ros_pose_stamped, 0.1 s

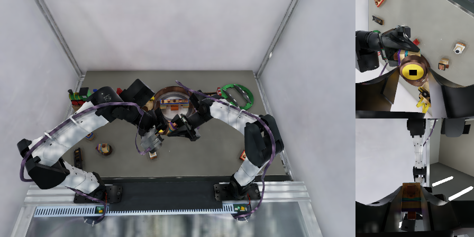R 188 -9 230, -42 85 -32, -90 -42 7, 31. L 177 22 280, -5 -60 -80, -41 74 -53, 52. Camera -184 -23 902, 54 -2 -84, -2 -100 2
right_pose: {position: {x: 0.1877, y: -0.0090, z: 0.2302}, orientation: {x: -0.673, y: 0.453, z: 0.509, w: 0.289}}
right_gripper: {position: 0.0314}
left_pose: {position: {x: 0.1773, y: 0.0222, z: 0.2803}, orientation: {x: 0.191, y: -0.929, z: 0.303, w: 0.091}}
left_gripper: {position: 0.0515}

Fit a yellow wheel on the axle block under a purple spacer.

right_pose: {position: {x: 0.1888, y: -0.0082, z: 0.2322}, orientation: {x: -0.673, y: 0.448, z: 0.512, w: 0.291}}
right_gripper: {position: 0.0000}
left_pose: {position: {x: 0.1774, y: 0.0189, z: 0.2784}, orientation: {x: 0.188, y: -0.930, z: 0.300, w: 0.096}}
left_gripper: {position: 0.0108}
